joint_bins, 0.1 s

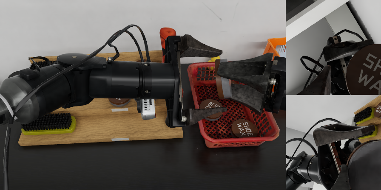R joints 5 65 -39 93 53 -40, 273 -100 285, 50 85 -19, 22 -33 -92, 65. L joints -32 92 -66 -95 50 -38, 276 -80 280, 11 -98 -19, 83 -2 55, 88. Camera 0 34 569, 66 2 -75, -3 -100 -4

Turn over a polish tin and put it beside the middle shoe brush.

128 128 128 128 128 128 140 128 128 128 128 128 128 224
